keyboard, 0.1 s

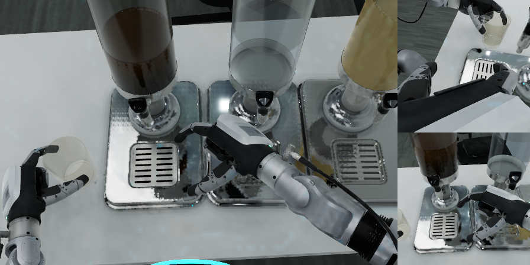R -36 692 299, -81 54 -24, -27 2 96, 89, tips 12 83 174, 11 193 177, -1 112 104, -22 117 102, -41 127 102. L -285 780 335, 69 31 65, -68 1 73, 82, tips 13 88 167, 18 191 177, 17 112 102, 38 117 96, 57 126 94. Camera 852, -2 89 46, 100 3 0

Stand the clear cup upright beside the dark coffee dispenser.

R> z7 L> f1 x46
